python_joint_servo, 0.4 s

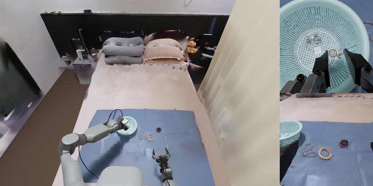R joints -101 77 34 127 14 -10 -4, 427 -209 241, 96 14 -24, 14 -99 -2, 100. L joints -20 -59 80 -71 -98 31 -7, 668 88 127, 42 -29 -86, -55 -83 1, 23. Camera -44 -68 1395, 68 3 -73, 4 -100 0
right.servo_j([-1.755, 1.341, 0.600, 2.220, 0.236, -0.172, -0.064])
right.gripper.move(0.100)
left.servo_j([-0.342, -1.034, 1.388, -1.242, -1.705, 0.538, -0.125])
left.gripper.move(0.023)

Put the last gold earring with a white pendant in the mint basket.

left.servo_j([-0.241, -1.227, 1.405, -0.811, -1.700, 0.510, 0.009])
left.gripper.move(0.012)
